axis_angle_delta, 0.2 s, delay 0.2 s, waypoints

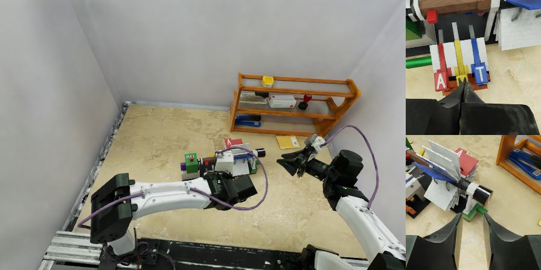R 322 -221 198, 64 75 -18, 76 -65 0, 27. L 233 8 130, 76 4 -65, 7 -100 2, 0. Camera -83 53 819, 62 4 -79, 8 -100 2

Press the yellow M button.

right position: 0.0 0.0 0.0; rotation: 0.37 0.44 0.82 0.3; gripper: 2.8
left position: -0.3 0.2 -0.8; rotation: 0.55 0.83 0.07 1.8
